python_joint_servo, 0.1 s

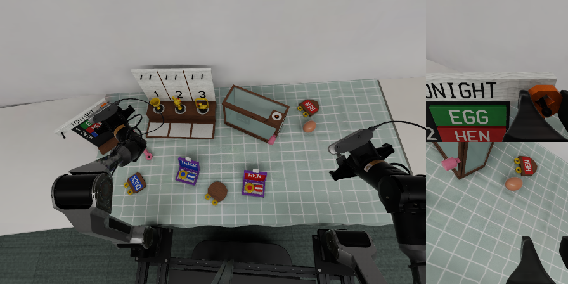R joints 1 45 -45 1 54 -31, 221 -298 249, 61 -1 -79, 40 -86 32, 34. L joints 4 99 -41 -50 -56 30, 419 450 200, 75 65 -15, 65 -76 -3, 28. Camera 0 0 850, 39 10 -91, 2 -100 -9
right.servo_j([0.025, 0.793, -0.777, 0.018, 0.950, -0.541])
right.gripper.move(0.034)
left.servo_j([0.068, 1.720, -0.718, -0.866, -0.980, 0.517])
left.gripper.move(0.028)

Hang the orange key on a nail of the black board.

left.servo_j([0.069, 1.724, -0.716, -0.872, -0.981, 0.513])
left.gripper.move(0.000)
